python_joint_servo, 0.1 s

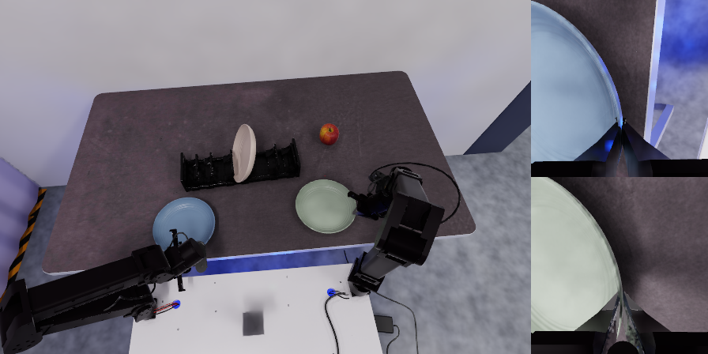R joints -32 85 44 -52 -26 -7, 218 -354 35, 17 39 -90, -37 -82 -43, 3. L joints -62 56 27 -49 -25 27, 136 201 39, 46 1 -89, -89 -3 -46, 3. Camera -161 -45 941, 52 -3 -86, -10 -99 -3
right.servo_j([-0.559, 1.480, 0.776, -0.911, -0.450, -0.130])
right.gripper.move(0.003)
left.servo_j([-1.086, 0.973, 0.469, -0.860, -0.434, 0.477])
left.gripper.move(0.003)

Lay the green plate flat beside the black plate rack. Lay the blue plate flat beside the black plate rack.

right.servo_j([-0.559, 1.493, 0.756, -0.887, -0.491, -0.143])
right.gripper.move(0.000)
left.servo_j([-1.097, 0.989, 0.443, -0.839, -0.461, 0.463])
left.gripper.move(0.000)
